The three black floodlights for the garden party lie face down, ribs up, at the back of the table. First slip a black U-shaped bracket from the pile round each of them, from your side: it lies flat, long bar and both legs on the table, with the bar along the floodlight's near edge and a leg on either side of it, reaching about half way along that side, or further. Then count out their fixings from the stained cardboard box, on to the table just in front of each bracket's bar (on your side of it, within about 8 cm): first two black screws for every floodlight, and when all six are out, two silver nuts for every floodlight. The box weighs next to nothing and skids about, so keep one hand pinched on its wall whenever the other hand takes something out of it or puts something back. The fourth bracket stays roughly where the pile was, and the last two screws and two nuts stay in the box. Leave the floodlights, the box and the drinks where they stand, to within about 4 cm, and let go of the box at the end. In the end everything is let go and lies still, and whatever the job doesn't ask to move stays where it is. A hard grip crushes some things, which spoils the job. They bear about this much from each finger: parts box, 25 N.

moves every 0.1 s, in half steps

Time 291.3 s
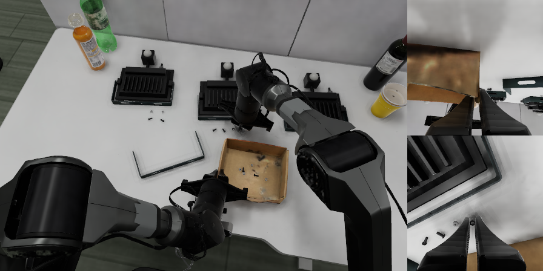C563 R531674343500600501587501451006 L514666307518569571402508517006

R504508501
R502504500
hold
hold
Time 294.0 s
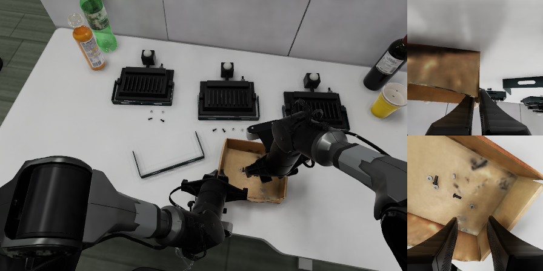C563 R545667306501600497597500526036 L514666307518569571402508517006

R498510502508490501500
R497500505506494499500
R497498505504494499500
R496498503
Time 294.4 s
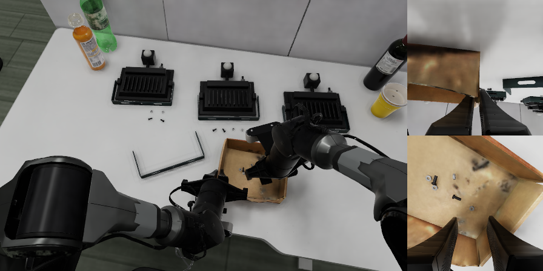C563 R545668306501600499596500528036 L514666307518569571402508517006

R496498503
hold
hold
hold
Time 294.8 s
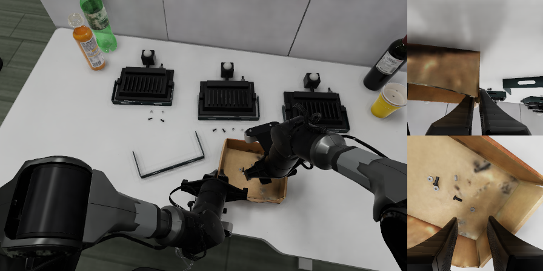C563 R545668306501600500596499530036 L514666307518569571402508517006

hold
R500506502500500500495
R500512502500500500495
R501526504500500500492
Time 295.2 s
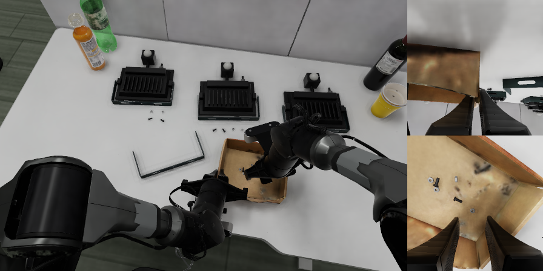C563 R545669307501600501595499530030 L514666307518569571402508517006

R503538504498500500492
R502540502498502500492
R502536500498502500492
R504528499498502500495
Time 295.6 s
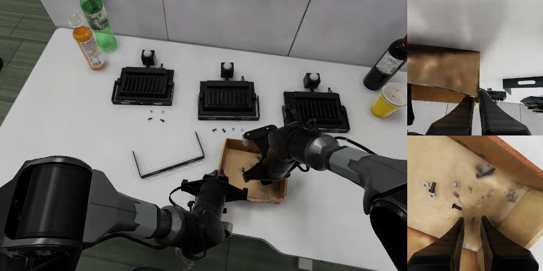C563 R544673307500600501595500531020 L514666307518569571402508517006

R504522499
R504518499
R504516499
R506514499
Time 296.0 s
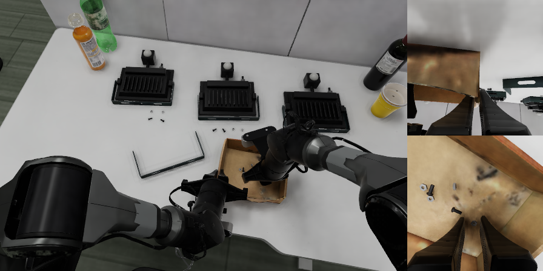C563 R544675307500600501595500531018 L514666307518569571402508517006

R506512497
R506510497
R506510497
R506508497498502498495
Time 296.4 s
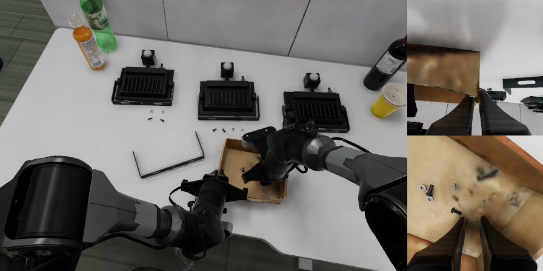C563 R544675307500600501595500531018 L514666307518569571402508517006

R506508497498502498495
R506508497498502498493
R506508499498502498494
R508500499498502498495
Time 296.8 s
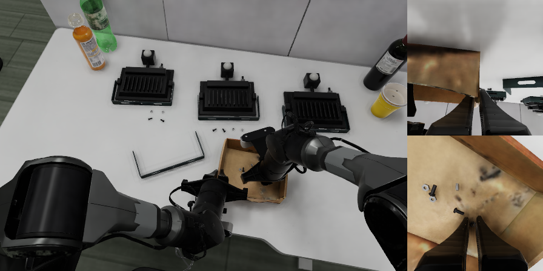C563 R543675307500600501595500532008 L514666307518569571402508517006

R510490498498504498495
R511468496498504498495
R511444494498504498495
R509436492498502498495
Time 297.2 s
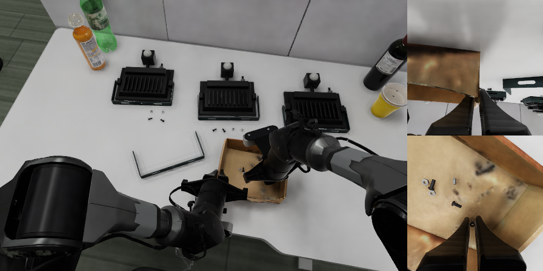C563 R545673306500600500595500531007 L514666307518569571402508517006

R505438495500502500506
R502458498
R500476500
R500486502
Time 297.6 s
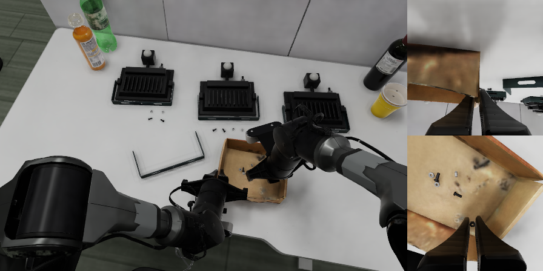C563 R545667305501600500595499530007 L514666307518569571402508517006

R499488504
R499488504
R499488504
R499490504
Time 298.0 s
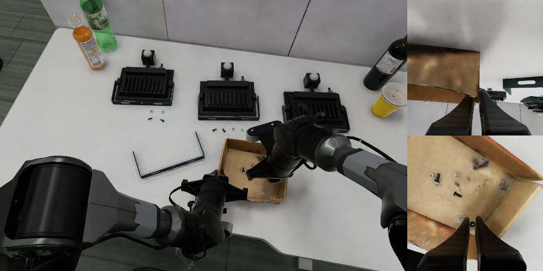C563 R545666306501600500595499530007 L514666307518569571402508517006

R498492502
R498496500
hold
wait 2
R509486506500504500500
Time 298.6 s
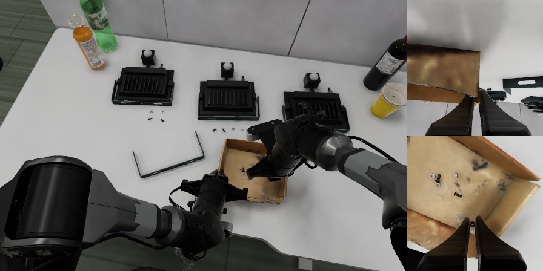C563 R545665306501600501595499530007 L514666307518569571402508517006

R521474514500506500500
R555460535500518500500
R583454552500528500500
R610478567500536498500
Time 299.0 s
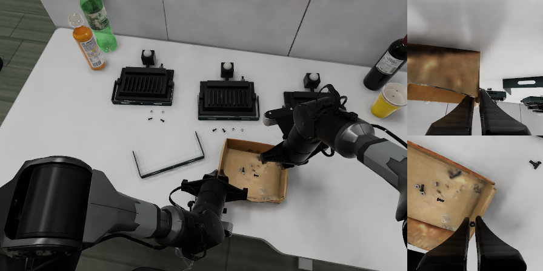C563 R555658313500600502598499518007 L514666307518569571402508517006

R623504575500540498500
R628538576498542498500
R628558576496542501500
R612568567496536501500
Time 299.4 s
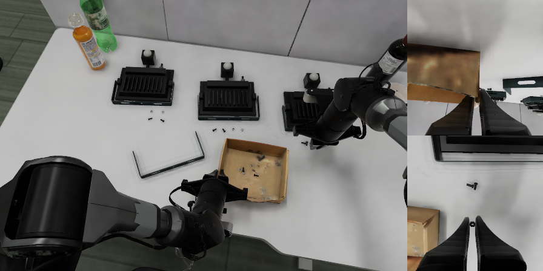C563 R576663326501600501600499494007 L514666307518569571402508517006

R599572561498532500500
R562566541500520500500
R535560524500512500500
R515544514500506500500
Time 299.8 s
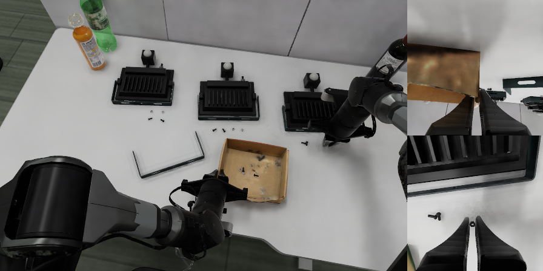C563 R587672332501600499599499483007 L514666307518569571402508517006

R504532509
R501520508
R501514506
R501510506
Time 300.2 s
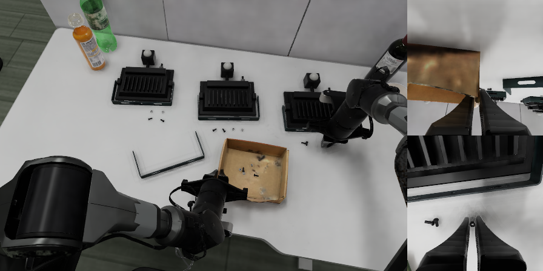C563 R587674332500600499599499483007 L514666307518569571402508517006

R501510506
R501510504
R501510504
R501508504
R500506502
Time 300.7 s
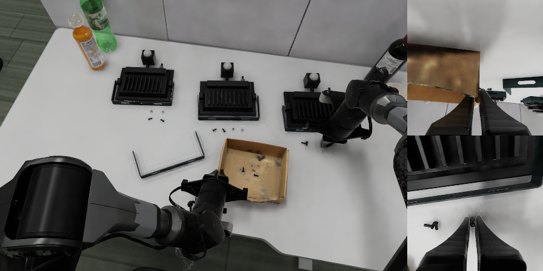C563 R587675333500600499598499482007 L514666307518569571402508517006

hold
hold
hold
hold
R500500500500500500514
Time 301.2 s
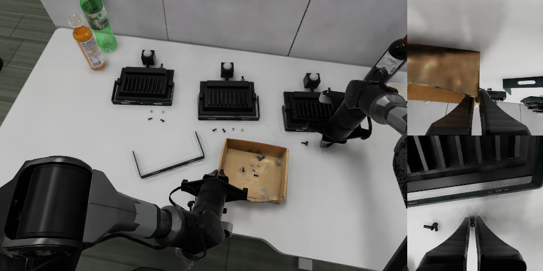C563 R587675333500600499598499482007 L514666307518569571402508517006

R500500500500500500508
R500498500
R500494500
R495480497500502500500
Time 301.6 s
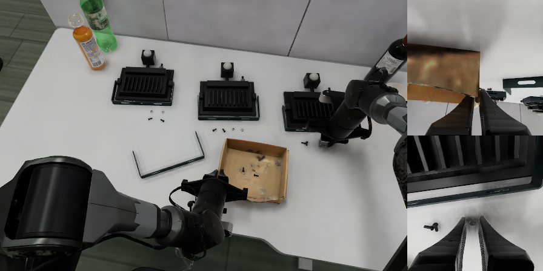C563 R587675333501600500598499482015 L514666307518569571402508517006

R489464494500504500500
R465438484500512500521
R441418476500520500521
R408406464500530502511
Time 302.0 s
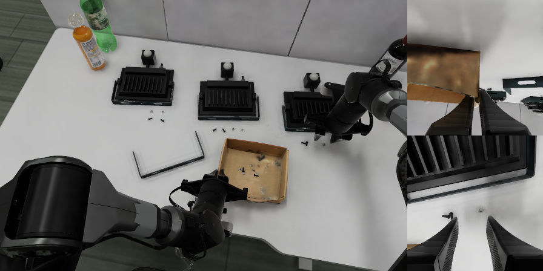C563 R584668333501600502597499475034 L514666307518569571402508517006

R389408451496536503500
R375424441496542503500
R371438438494544503500
R366472435494548503500
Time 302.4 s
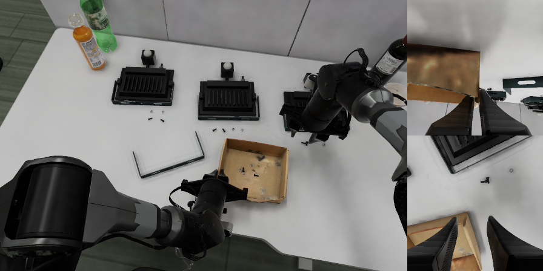C563 R561653326501600503588501452036 L514666307518569571402508517006

R362496436494550503500
R364526435494550503500
R367544439496550503500
R381560449498544502500
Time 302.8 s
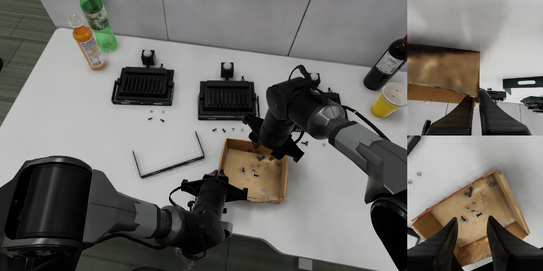C563 R541655318501600501574500433036 L514666307518569571402508517006

R390572455498540502500
R422566463498530502500
R448554471498522500500
R476532480498510500500
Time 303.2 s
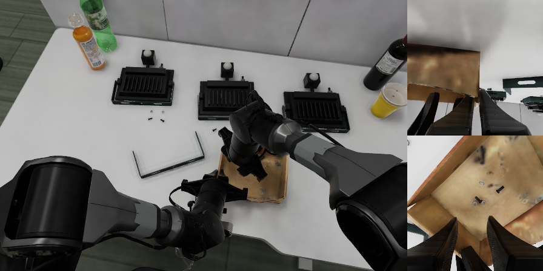C563 R526666313499600502560502420036 L514666307518569571402508517006

R492518487
R500510490
R502508487
R502506487
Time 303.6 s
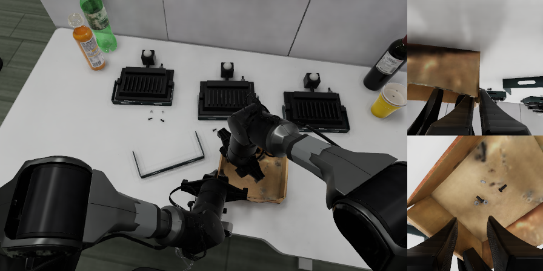C563 R525667313499600503558503418036 L514666307518569571402508517006

R502506487
R502504489
R501504492
R501502496
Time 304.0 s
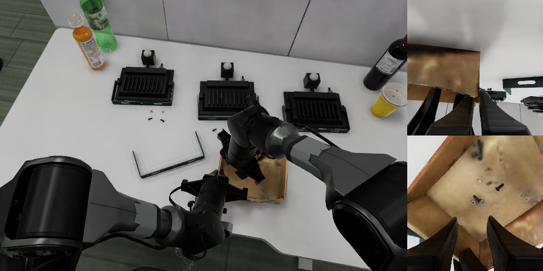C563 R525668311500600501558501419036 L514666307518569571402508517006

hold
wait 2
R500506502500506500495
R502512502500510500495
R503522506500518500492
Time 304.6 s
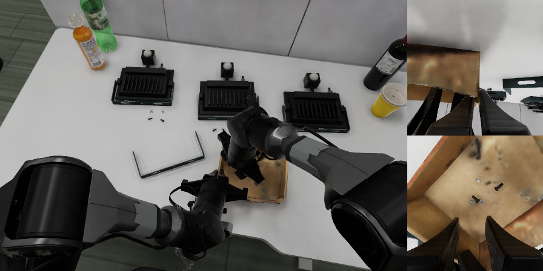C563 R525669311500600501556501417030 L514666307518569571402508517006

R505532507500524500492
R503532508500522500492
R503528506500516500492
R503520506500510502492
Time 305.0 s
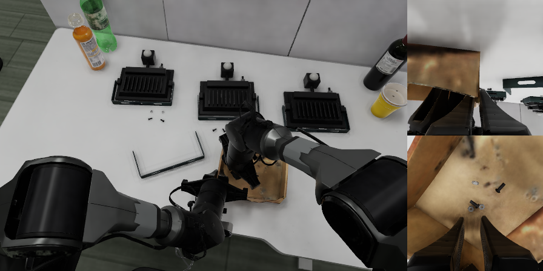C563 R525673311501600500549500413019 L514666307518569571402508517006

R503512506500506502495
R505506505
R505504505
R505502505
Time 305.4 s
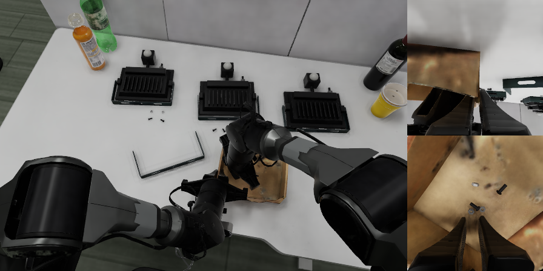C563 R525675312500600501548500412015 L514666307518569571402508517006

R505502503
R507502505
R507502507
R512500508
R514500508
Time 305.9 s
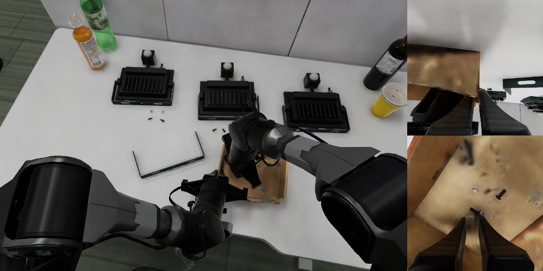C563 R526675312500600501546500411015 L514666307518569571402508517006

R512498508
R509498506
R507498503
hold
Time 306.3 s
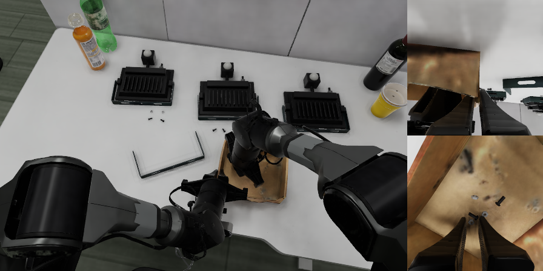C563 R528675313500600500546500411015 L514666307518569571402508517006

R500502502
R500504502
R500506502
R500508500
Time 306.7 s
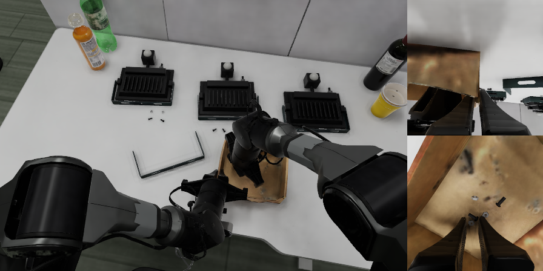C563 R528676313500600501546501411015 L514666307518569571402508517006

R500506500
R500506500
R500506500
R500506500
R500506500500498500495
R500506500500498500495
R502506500500498498495
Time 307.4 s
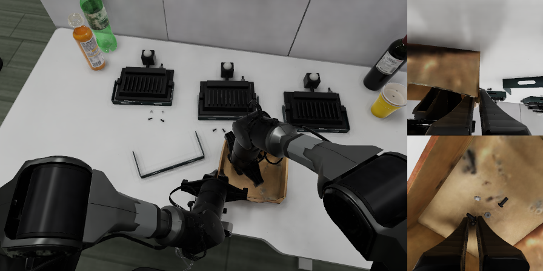C563 R528676314499600502546502411009 L514666307518569571402508517006

R502506498498498498495
R503496495498500498495
R503488493498500498495
R499464494498500498495
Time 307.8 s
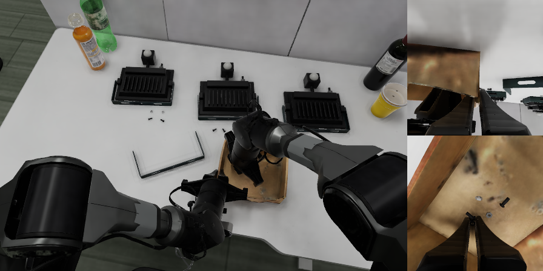C563 R528676314499600502546502411007 L514666307518569571402508517006

R497442492498500498495
R495430493498500498506
R488424500
R487440504507502503500
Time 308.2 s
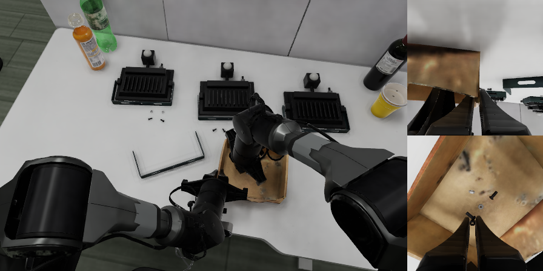C563 R528670312501600499547499412007 L514666307518569571402508517006

R489458504507502503500
R491468506
R493474505
R493474505
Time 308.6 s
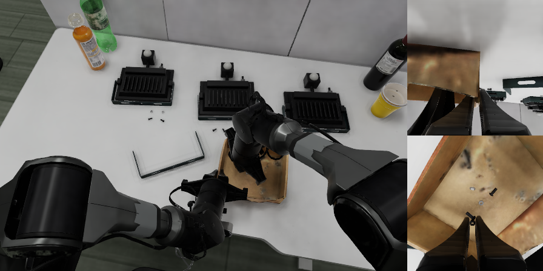C563 R528668312500600500546500411007 L514666307518569571402508517006

R493474505
R495478505
R497484505
R499492504
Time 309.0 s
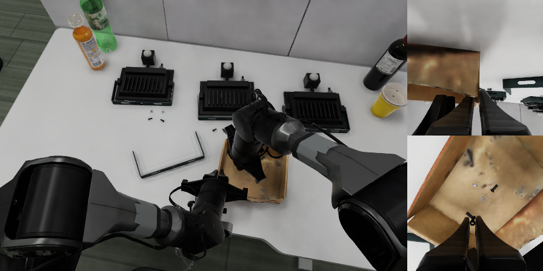C563 R527665313500600501546501411007 L514666307518569571402508517006

R498496502
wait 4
R503512506
R506522509
R506538511
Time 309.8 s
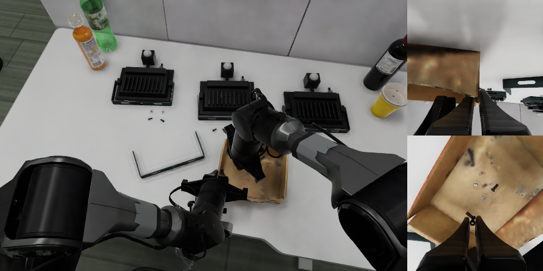C563 R527666313500600501546501411007 L514666307518569571402508517006

R506554513
R506556511
R507550505
R508538501
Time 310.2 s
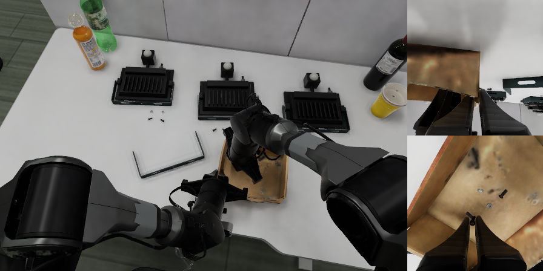C563 R526672314499600502545502411007 L514666307518569571402508517006

R508530501
R508522499
R508518499
R508518499
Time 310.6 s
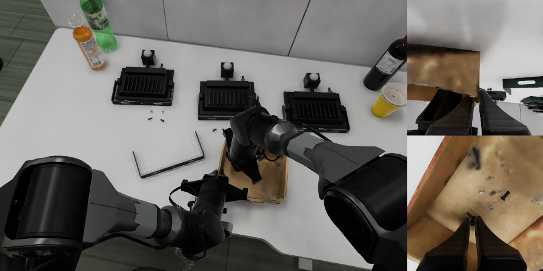C563 R526673315499600502545502411007 L514666307518569571402508517006

R508518497
R508516497
R508512499
R506508499
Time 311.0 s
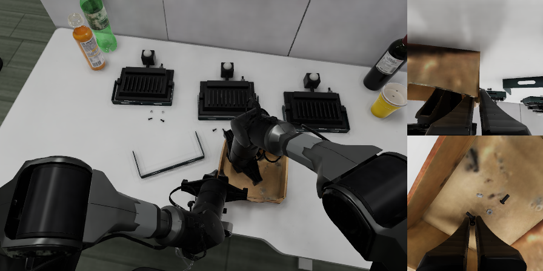C563 R527675314500600501545501411007 L514666307518569571402508517006

R502504500
hold
hold
hold
R500500500498498500514
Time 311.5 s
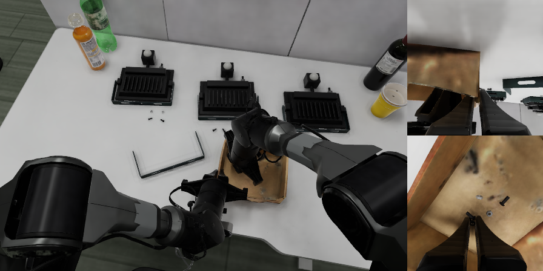C563 R527675314500600501546501411009 L514666307518569571402508517006

R500500500498498500508
R500496500
R498492502
R498478502500496500500
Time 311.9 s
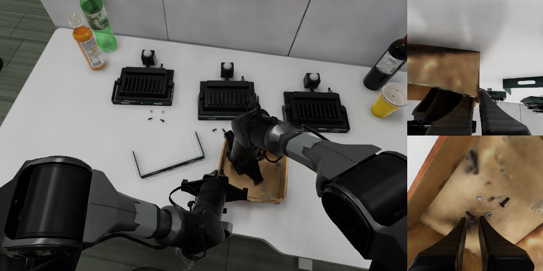C563 R528675314500600501547501412015 L514666307518569571402508517006

R500466500500488500500
R506458497502464500521
R509454494502440500521
R515464491502416498511
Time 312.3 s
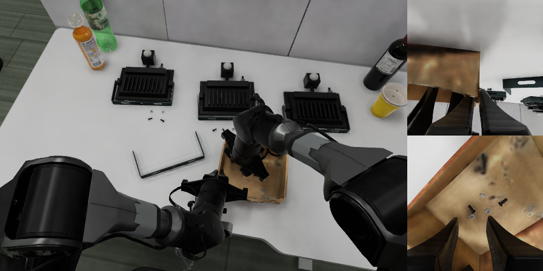C563 R528670314499600502565502424035 L514666307518569571402508517006

R519476484499402496500
R521486482499398496500
R521488482499400496500
R518490487500422498500
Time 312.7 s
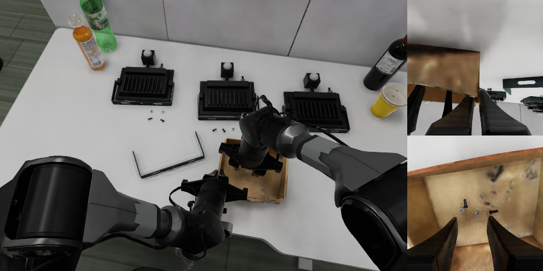C563 R531669311500600500595500470036 L514666307518569571402508517006

R513490492502442498500
R506490497502468500500
R502490500502486500500
R500490502
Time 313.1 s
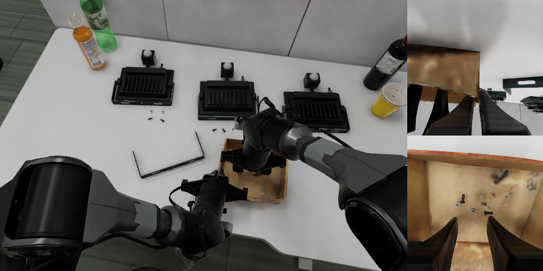C563 R532669310501600499599499488036 L514666307518569571402508517006

R500490502
R500490502
R500490502
R500492502
R500494502
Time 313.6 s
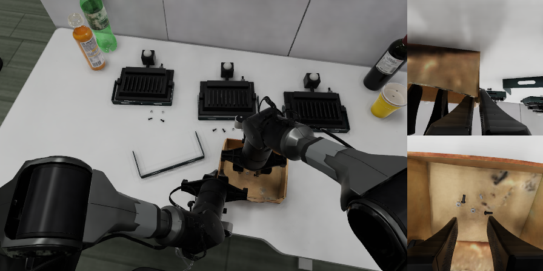C563 R532668311501600500599500489036 L514666307518569571402508517006

hold
hold
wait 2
R500506500500500500495
R500514500500500500495
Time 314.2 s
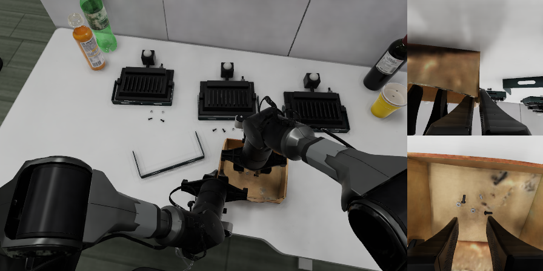C563 R532668311500600501599500489033 L514666307518569571402508517006

R500524502500500500492
R502536500500500500492
R502538502500500500492
R502536500498500500492
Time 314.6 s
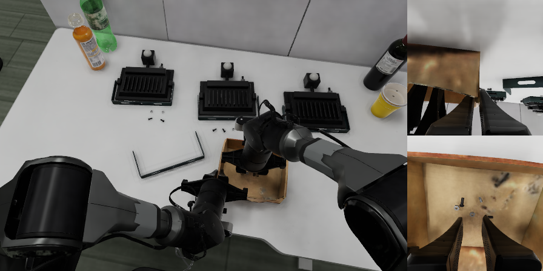C563 R533671311500600501599500489023 L514666307518569571402508517006

R500528500498500500494
R500526500
R500524498
R499524496
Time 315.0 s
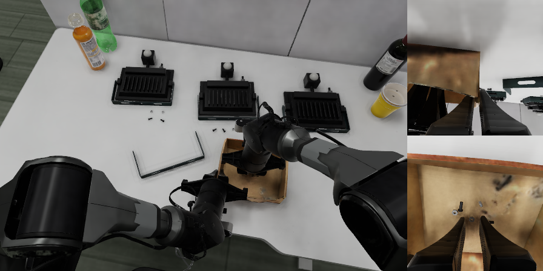C563 R533674311500600501599500489017 L514666307518569571402508517006

R499522496
R500520498
R500516498
R500514498
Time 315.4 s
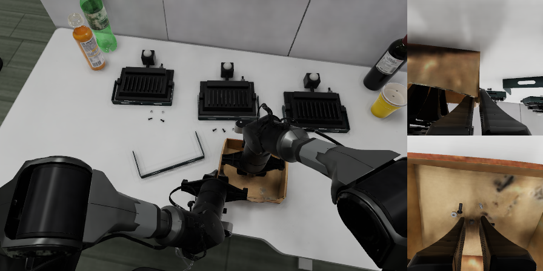C563 R533675311500600501599500489017 L514666307518569571402508517006

R499514496
R499514496
R499510496498500500495
R500506498500500500495
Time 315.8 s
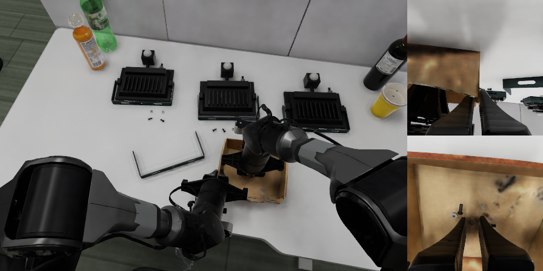C563 R533676311500600501599500489014 L514666307518569571402508517006

R500506498500500500493
R502506498498500498494
R504506497498500498495
R508506497498500498495
